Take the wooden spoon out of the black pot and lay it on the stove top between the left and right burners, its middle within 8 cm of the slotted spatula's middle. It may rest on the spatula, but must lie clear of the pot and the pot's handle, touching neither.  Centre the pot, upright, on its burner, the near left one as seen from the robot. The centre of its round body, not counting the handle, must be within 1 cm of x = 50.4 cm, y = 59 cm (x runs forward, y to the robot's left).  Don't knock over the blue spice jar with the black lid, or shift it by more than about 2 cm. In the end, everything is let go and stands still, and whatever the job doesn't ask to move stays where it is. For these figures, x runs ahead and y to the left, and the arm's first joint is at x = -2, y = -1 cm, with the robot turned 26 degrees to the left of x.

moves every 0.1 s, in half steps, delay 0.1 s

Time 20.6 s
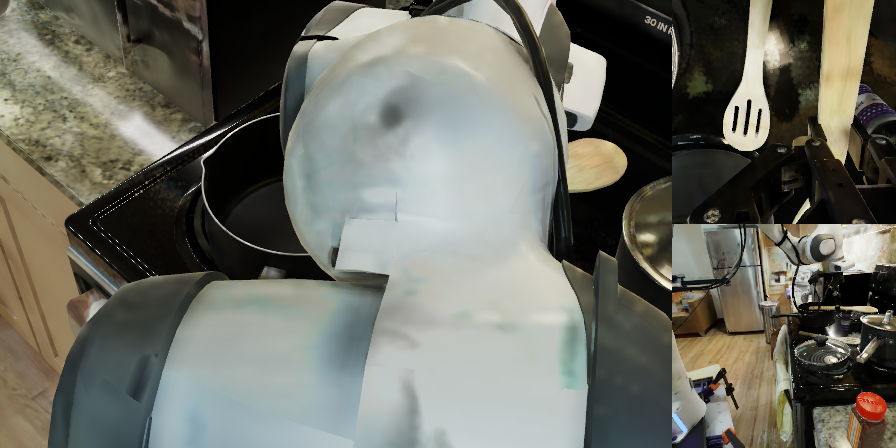C548 R538680416509598516453490588022e506579294

R500578497
R500604497
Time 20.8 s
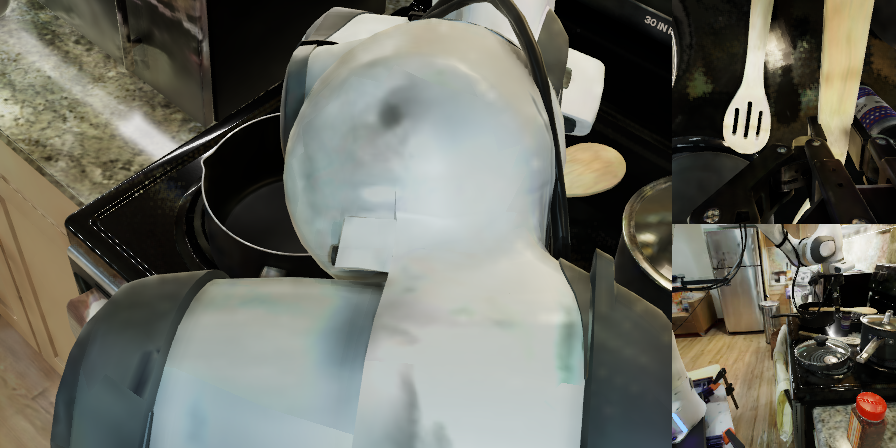C548 R538683416510598516453491588022e506580295

R499616496
R499616496
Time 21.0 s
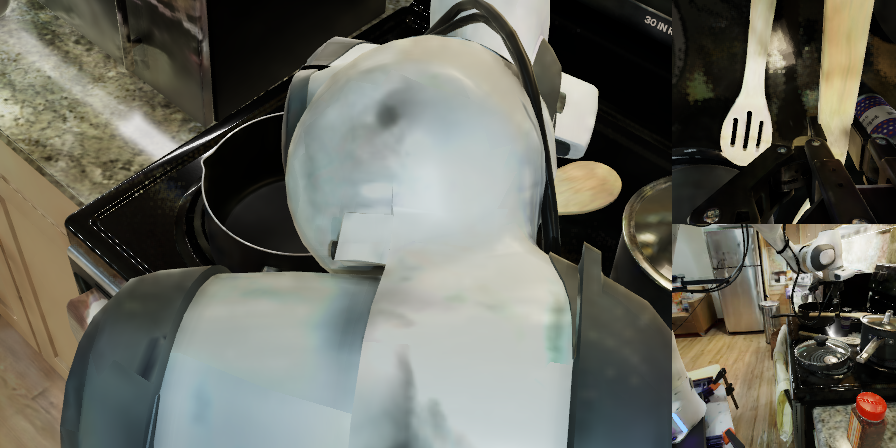C548 R538691416510598515453491588022e506582298

R497598497
R496580496
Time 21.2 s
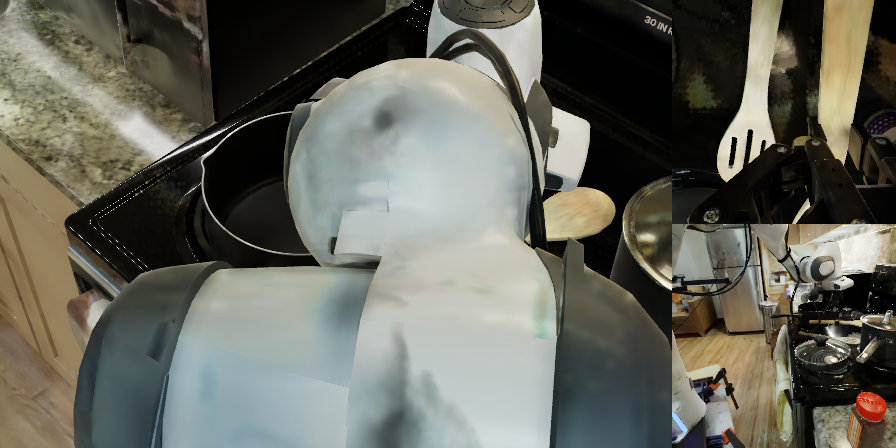C548 R538700416511598515453492588022e506585301

R494554497
R493536496
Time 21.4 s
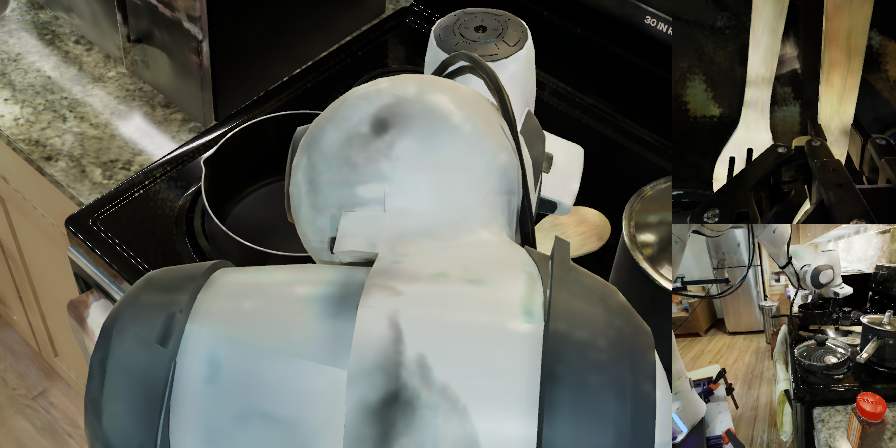C548 R539707416511598515453492588022e506589304

R493520496
R493512496
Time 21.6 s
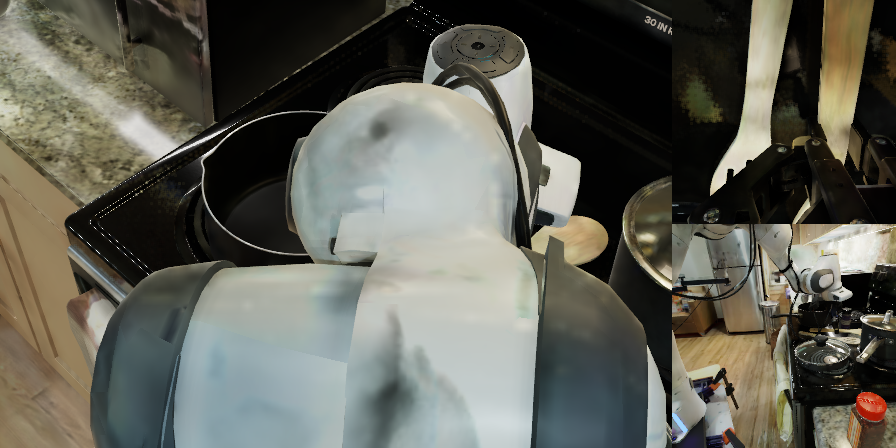C548 R539709416511598515453492588022e506589305

R493506496
R493504496
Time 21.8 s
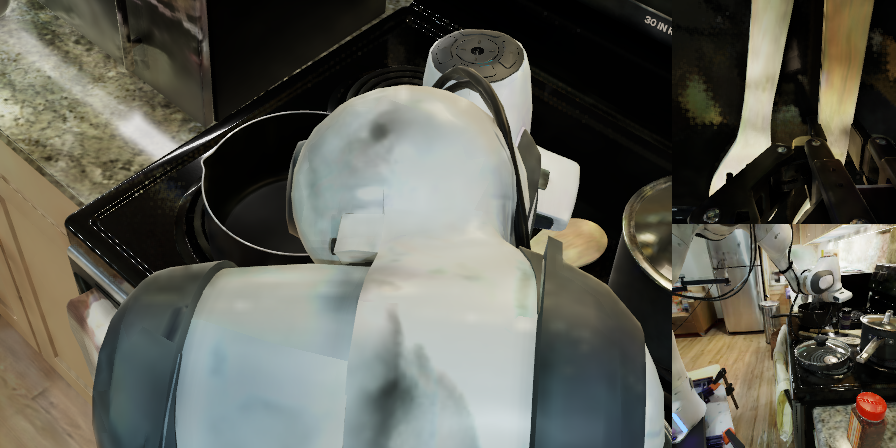C548 R539710416511598515453492588022e506590305

R493502496
R493502496
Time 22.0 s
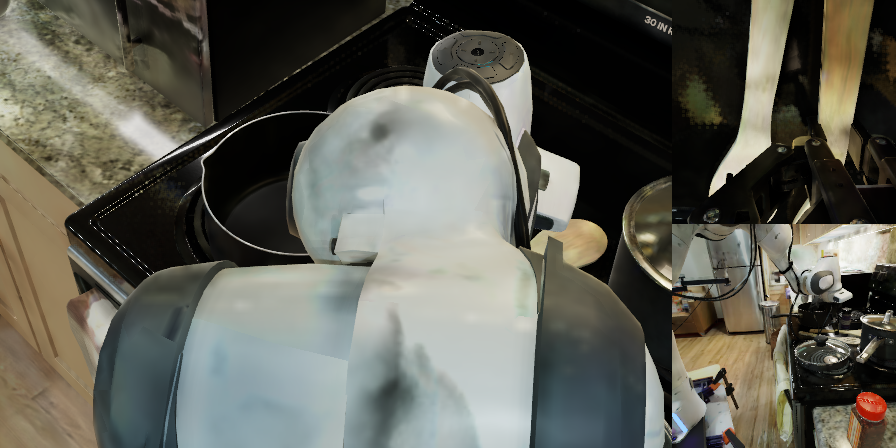C548 R538710416511598515453491588022e506590305

R493500496
R494500494
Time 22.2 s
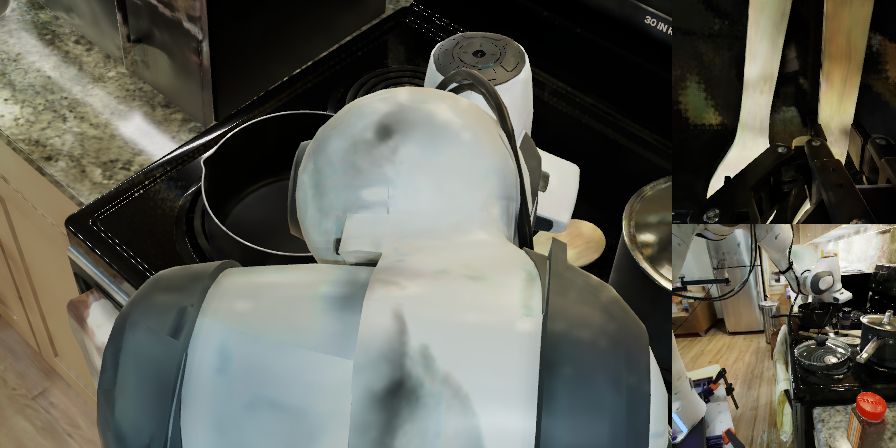C548 R538711416510598516453491588022e506590305

R497498494
R497496494
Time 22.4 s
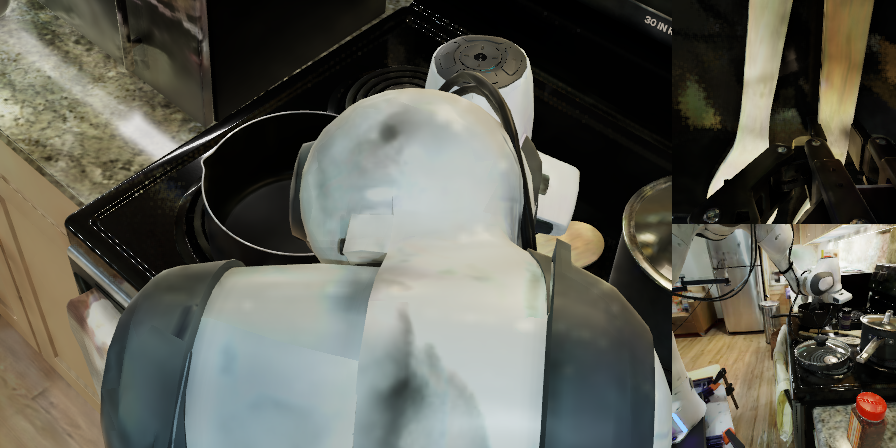C548 R538711416510598516453490588022e507590305

R499494496
R499492496
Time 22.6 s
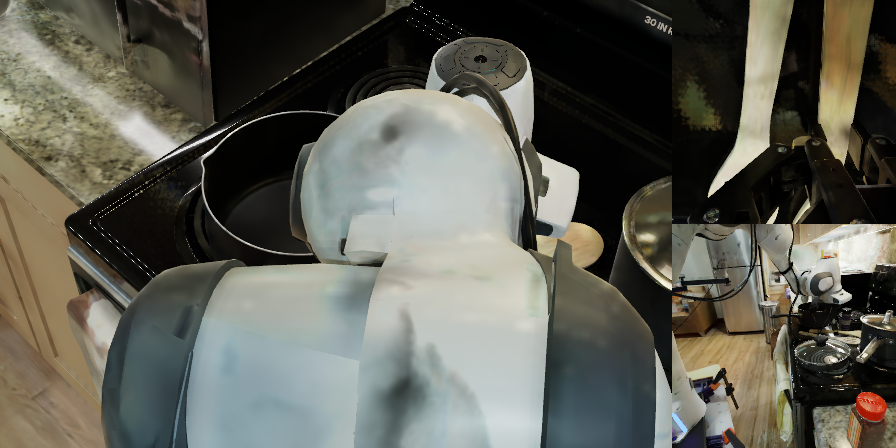C548 R538711416509598516453490588022e507590305

R499494496
R499494496
R499496496
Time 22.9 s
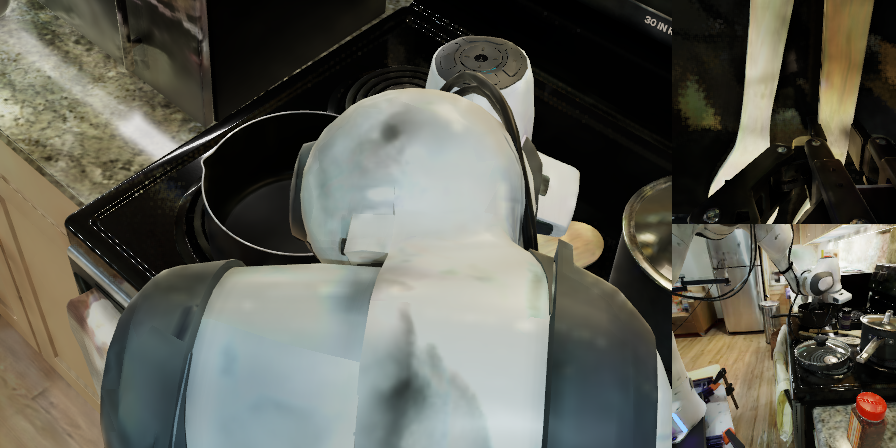C548 R538711415509598516453490588022e507590305

R499498499
hold
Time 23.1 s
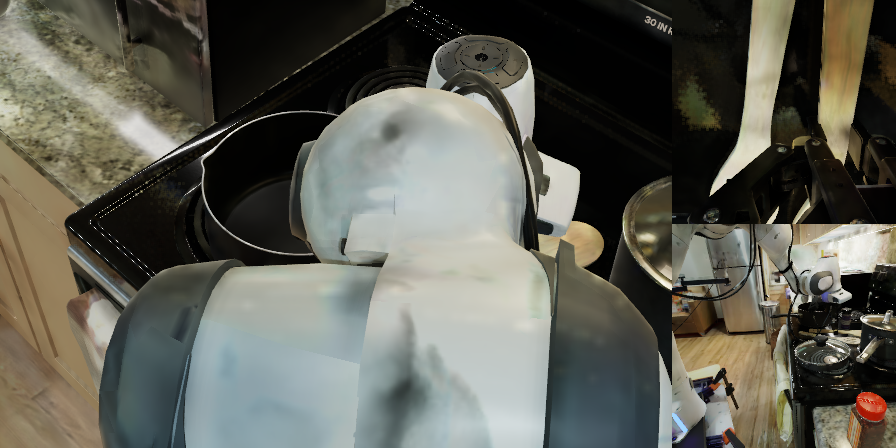C548 R538710415509598516453490588022e507589304

hold
hold
R500502500500500500515
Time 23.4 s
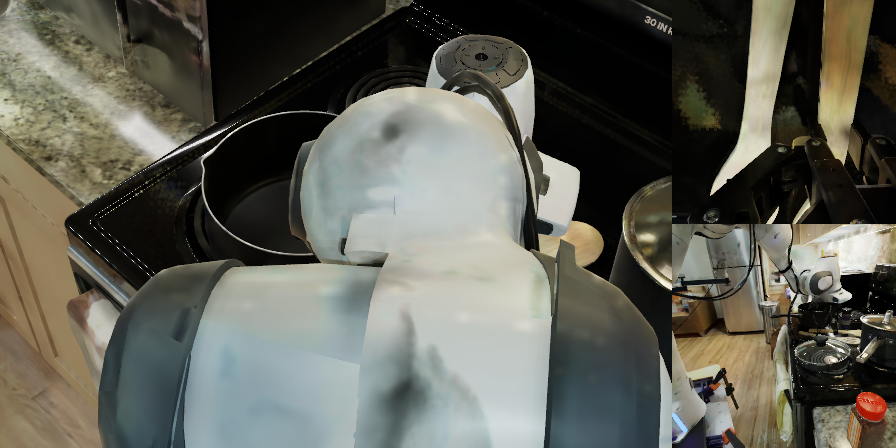C548 R538710415509598516453490588022e507589304

R500502500500500500515
R500502500500500500515
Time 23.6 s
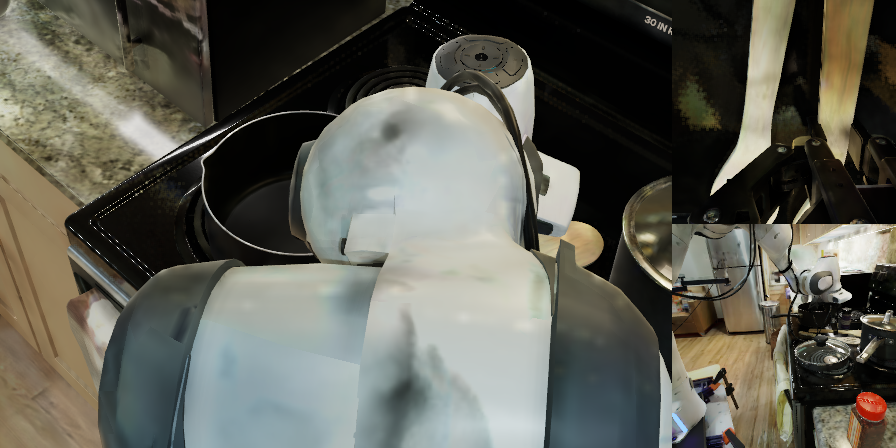C548 R538710415509598516453490588026e507589304

R500502500500500500506
hold
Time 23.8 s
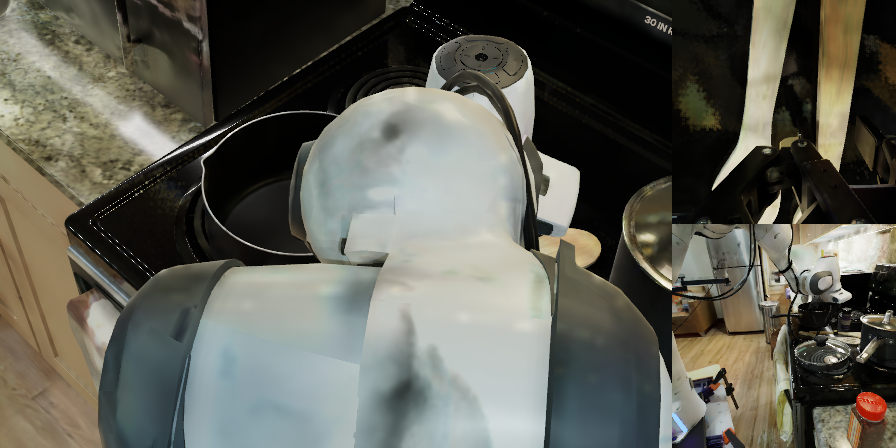C548 R538710415509598516453490588037e507589304

hold
hold
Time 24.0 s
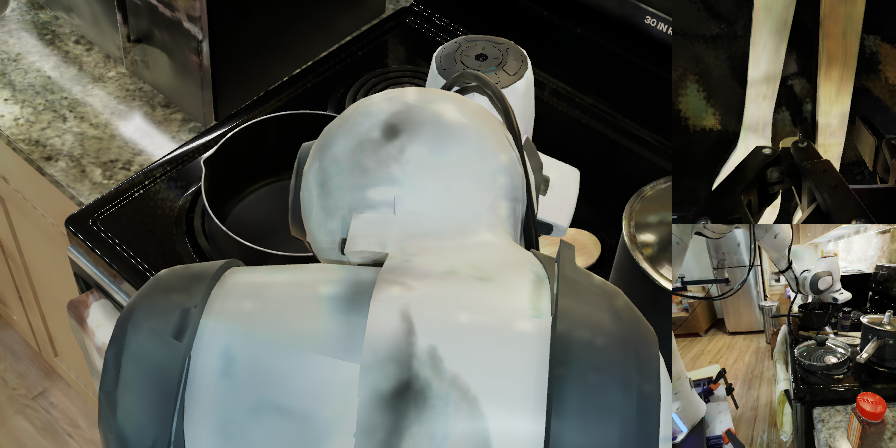C548 R538710415509598516453490588037e507589304

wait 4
R501484501
R501466501
R501432501
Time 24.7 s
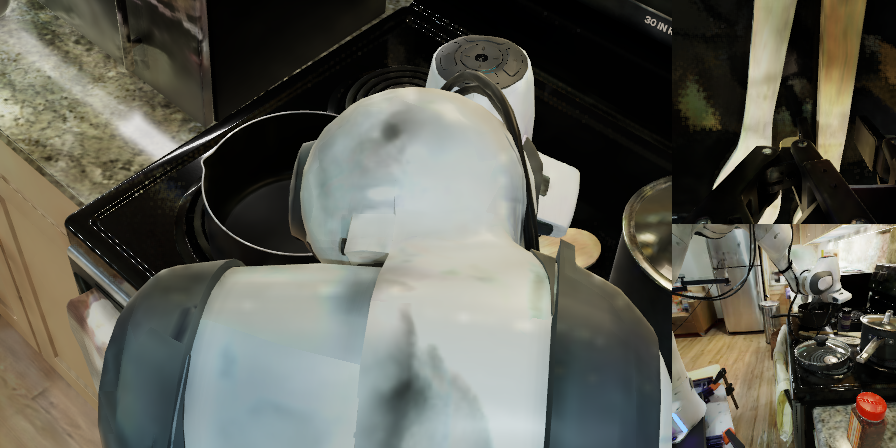C548 R538710415509598516453490588037e507589304

R500402500
R492374492496496499500
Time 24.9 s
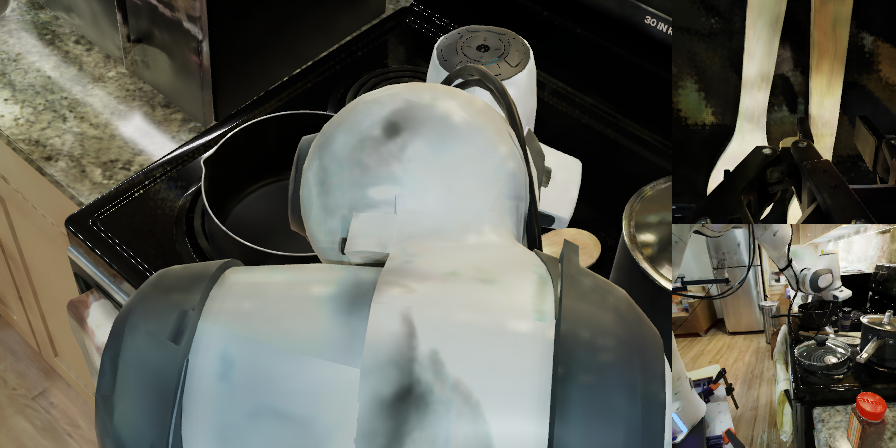C548 R538706416509598518453488587037e507587303

R484356487493492499500
R462356479490480493508
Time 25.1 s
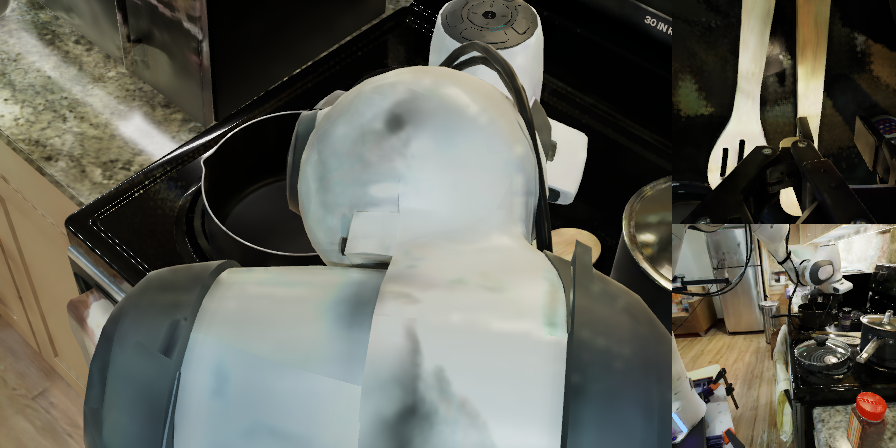C548 R536695417507598519452487587037e506583298

R443364472487470487508
R415386463487458484515
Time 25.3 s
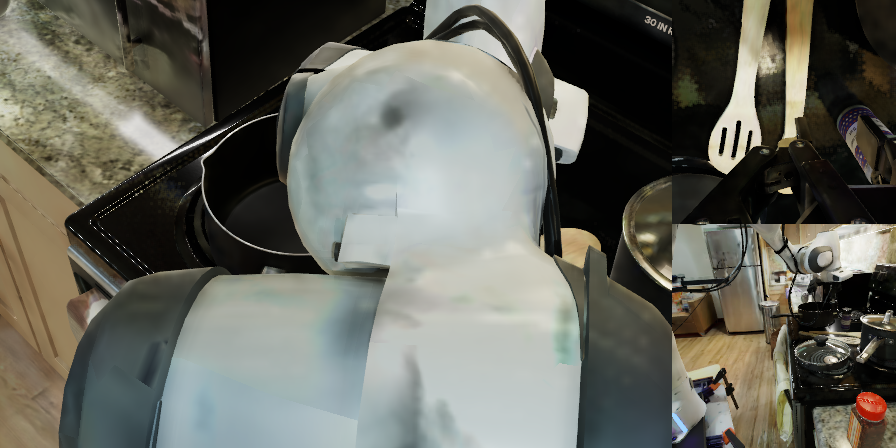C548 R533686416507598518448488584042e506580295

R395402460487450482509
R384428455490444482514
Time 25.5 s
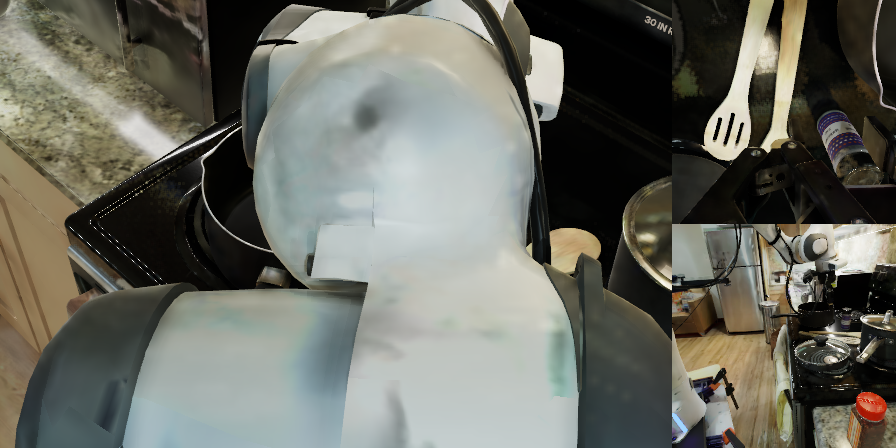C548 R526677415508598517438491578051e504576291

R380448450493440482507
R381468446499436484512
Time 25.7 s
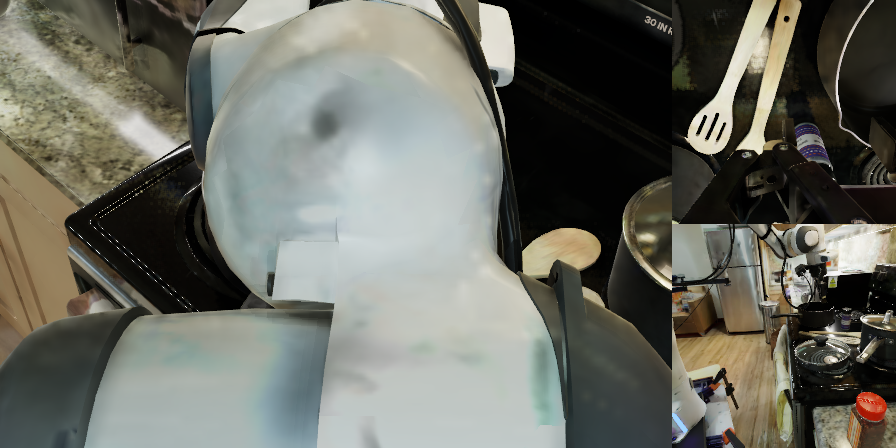C548 R513670413509598518424495565062e501573286

R383482445501434484507
R394488450506438489510
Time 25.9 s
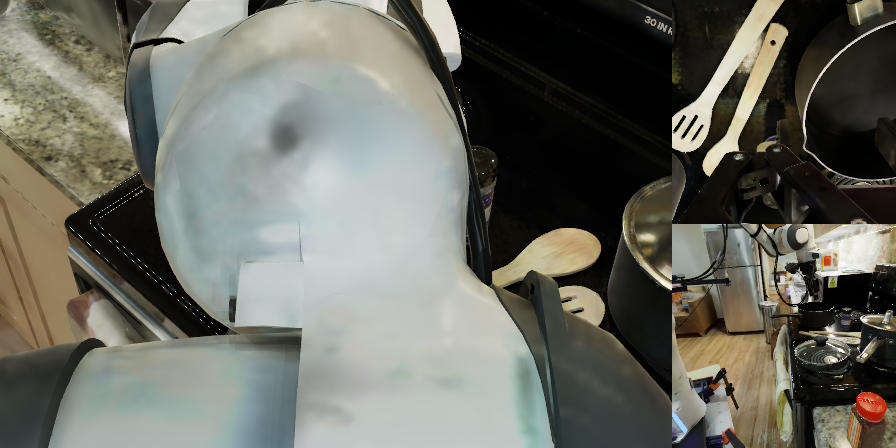C548 R505669410508598519416497555066e500571283

R404492457507444490505
R431494467508456492505
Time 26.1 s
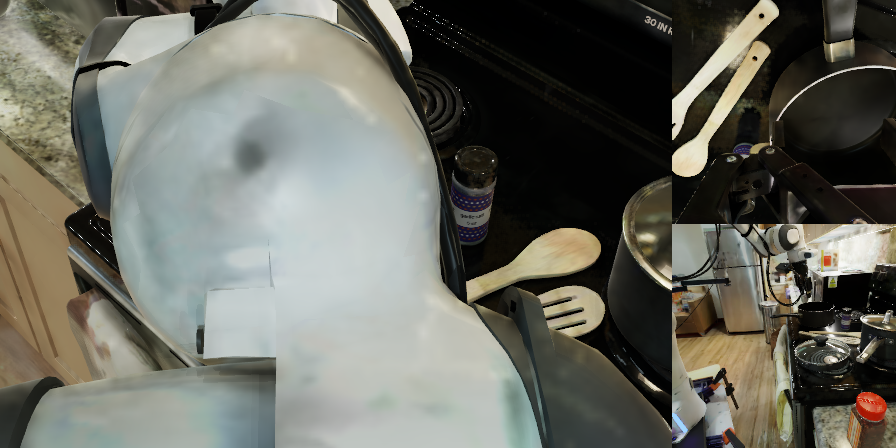C548 R495668407506598521409497540072e499570279

R455494477507468493500
R483494486504482493500
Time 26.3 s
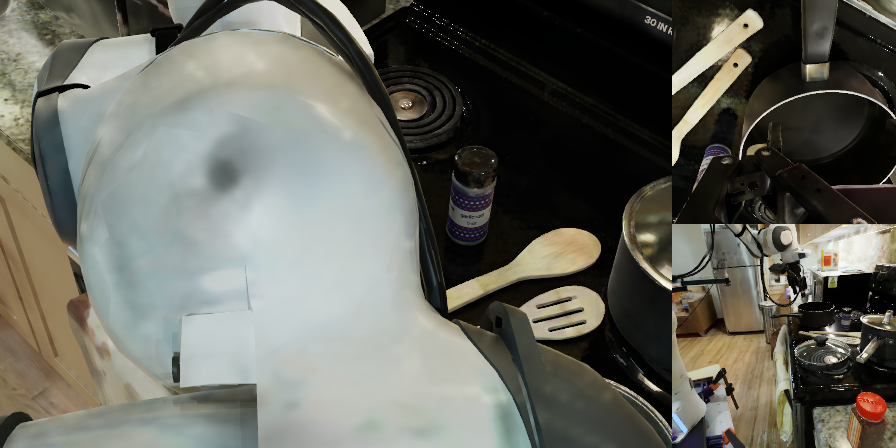C548 R488668404504597523404497529074e498568276

R500496494504490493500
R508496500503496494500
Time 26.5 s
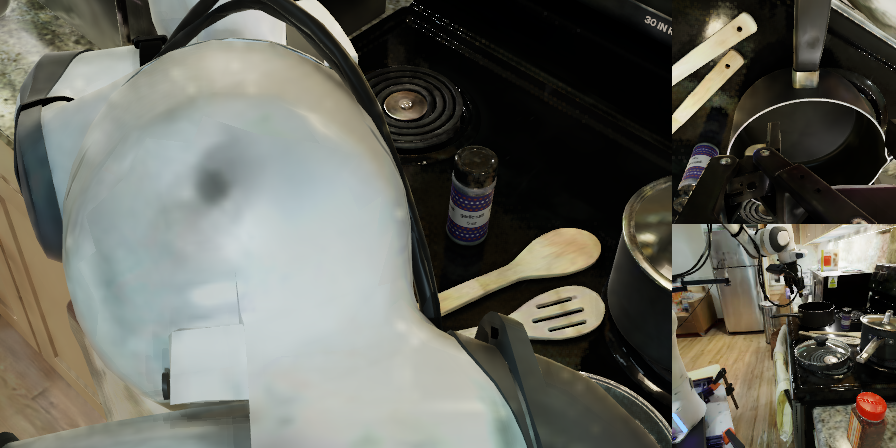C548 R486668403503597524403497524075e498568275

R510496501503498494500
R510496501503500494500
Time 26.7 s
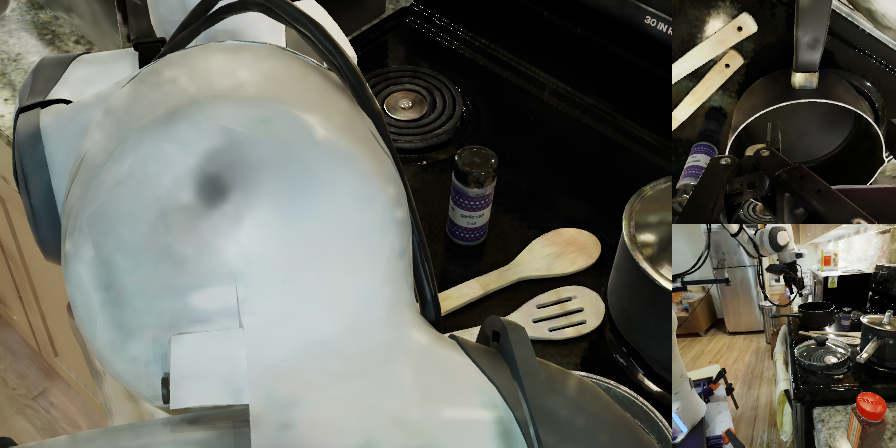C548 R486668403503597524403497524075e498568275

R510496501503500494500
R508496503
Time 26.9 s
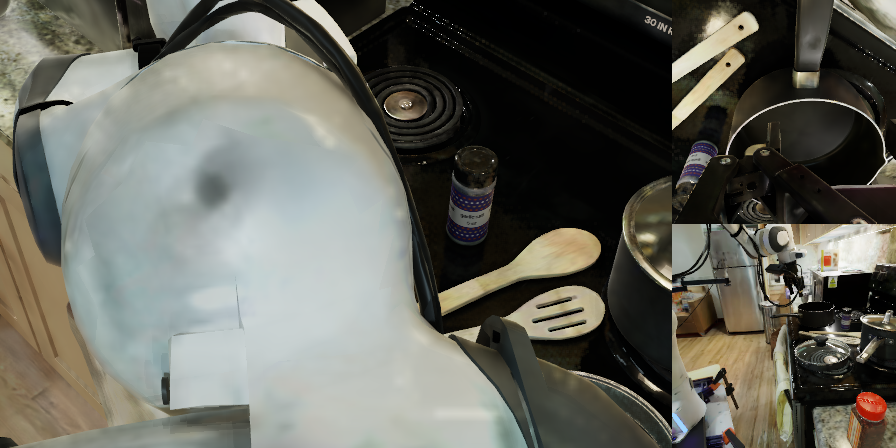C548 R486668403504597524403499523075e498568274

R507498501
R504498501
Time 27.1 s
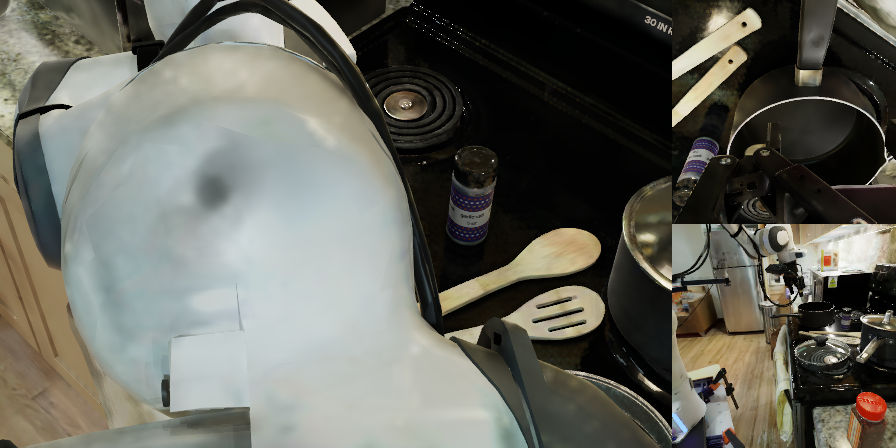C548 R487667403505597525402499522075e498567274

hold
hold
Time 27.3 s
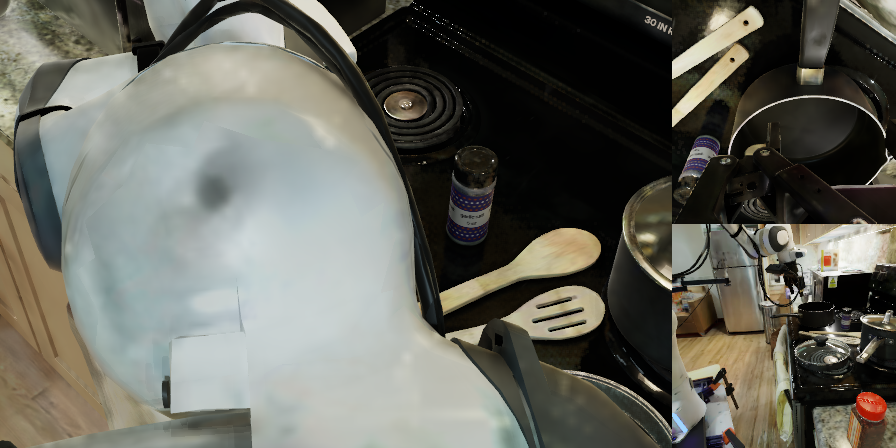C548 R487667403506597525403500523075e498567274

hold
hold
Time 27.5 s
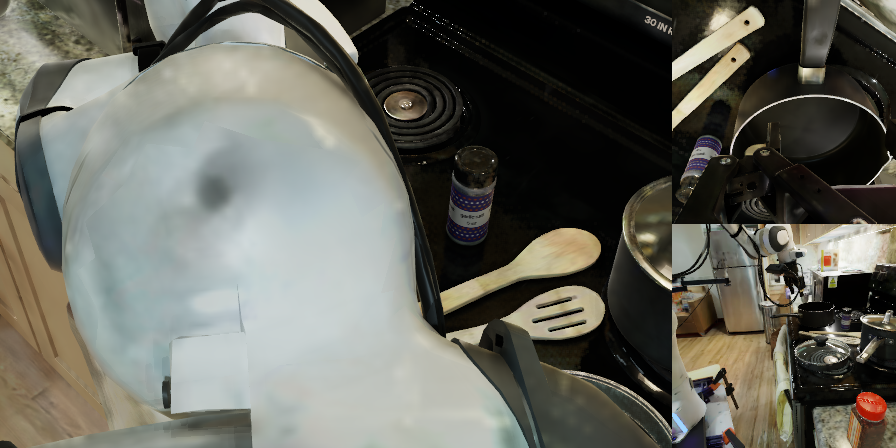C548 R487667403506597525403500523075e498567274

hold
hold
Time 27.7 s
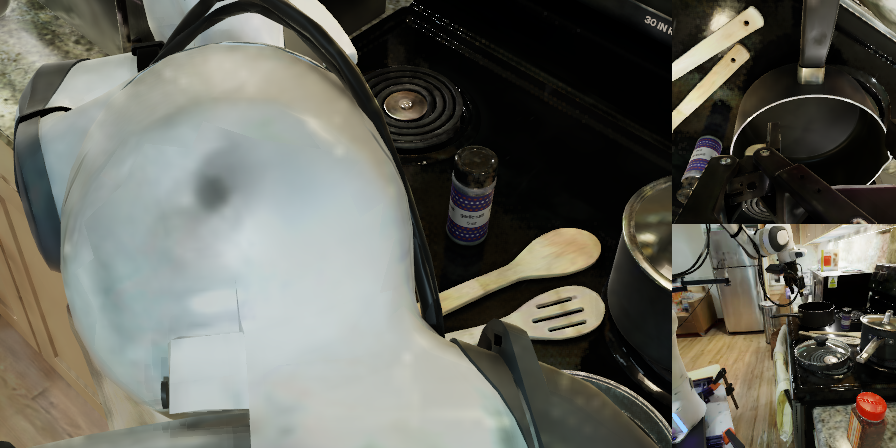C548 R487667403506597525403500524075e498567274

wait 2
R499524490496500501500
R496546479492500503500
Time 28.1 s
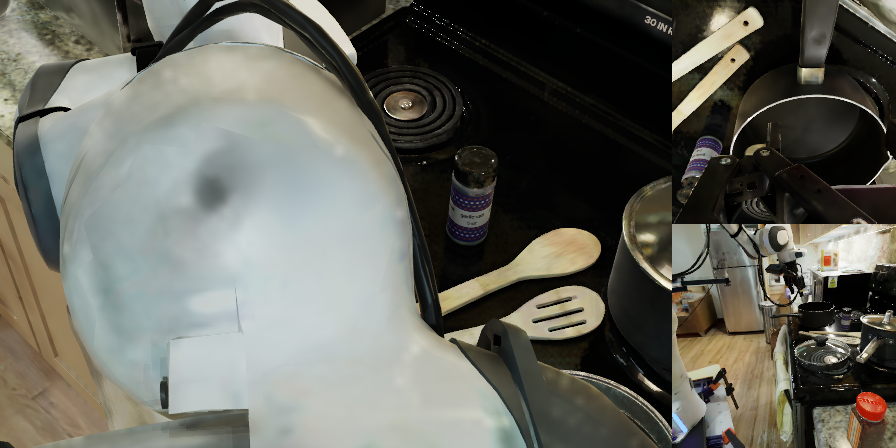C548 R487667403506597525403500524075e498567274

R493578470487500504500
R489602469486500506500
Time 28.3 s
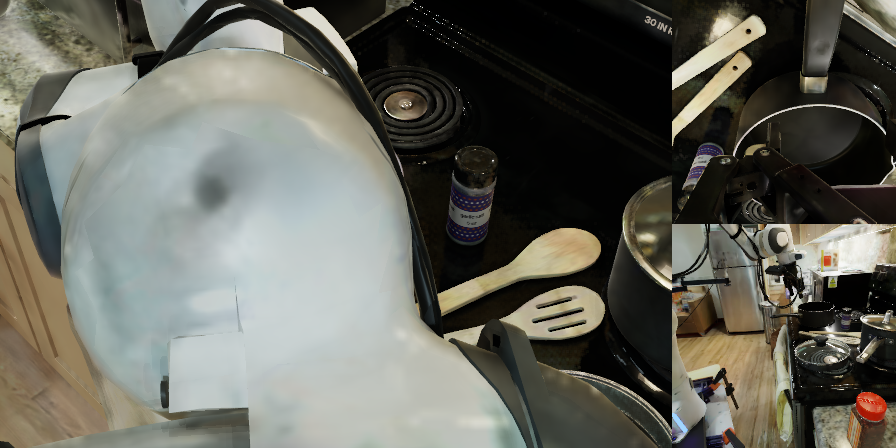C548 R487670401506597523403500524075e498568274

R486616477489500506500
R484620487490500507500
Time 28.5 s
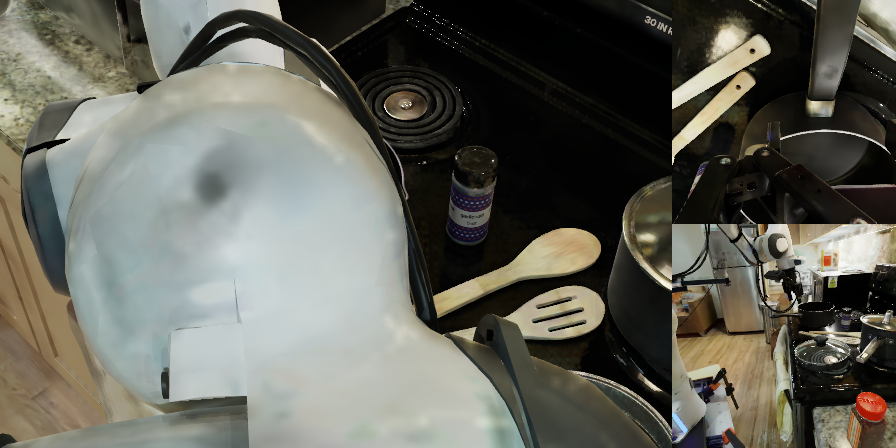C548 R487679397506598519403501524075e498568276

R486602497494500506500
R487584504497500506500
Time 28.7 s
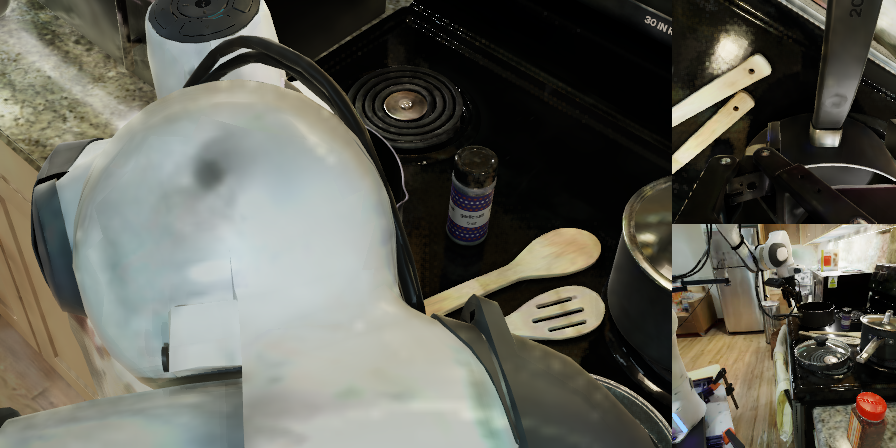C548 R487686396506598518403502523075e497569278

R489556508497500506500
R489536508
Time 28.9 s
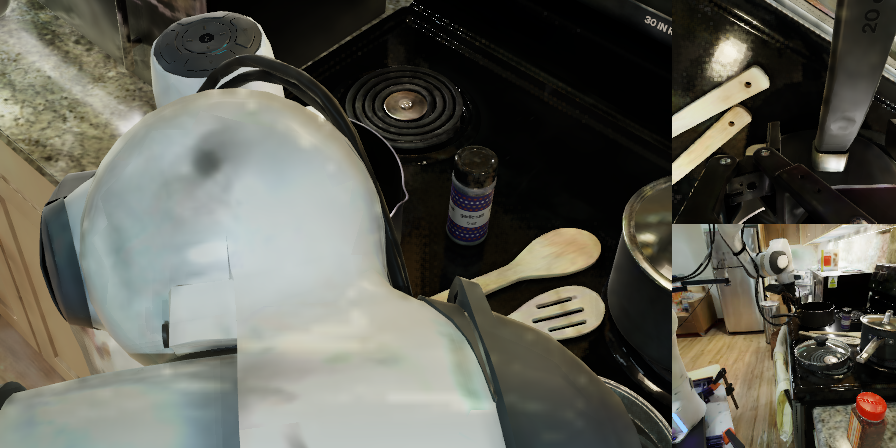C548 R487693395506598517403502523075e497571282

R490520510
R490510510
